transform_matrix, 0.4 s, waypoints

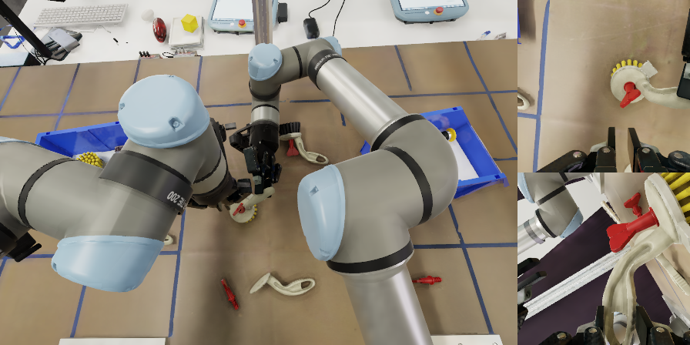R 430 7 129, -100 5 -3, 0 -52 -85, 31. L 381 87 193, 0 0 -100, 13 -99 0, 14. Camera 227 -10 687, 41 4 -91, -2 -100 -6
right matrix: 0.059 -0.003 -0.998 0.430 0.853 -0.520 0.052 0.007 -0.519 -0.854 -0.028 0.129; gripper: 0.031
left matrix: 0.991 0.132 0.005 0.381 0.132 -0.991 -0.004 0.087 0.004 0.005 -1.000 0.193; gripper: 0.014

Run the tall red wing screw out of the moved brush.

right matrix: 0.058 0.000 -0.998 0.430 0.854 -0.519 0.049 0.008 -0.518 -0.855 -0.030 0.127; gripper: 0.000
left matrix: 0.959 -0.284 0.000 0.370 -0.284 -0.959 -0.005 0.058 0.002 0.005 -1.000 0.153
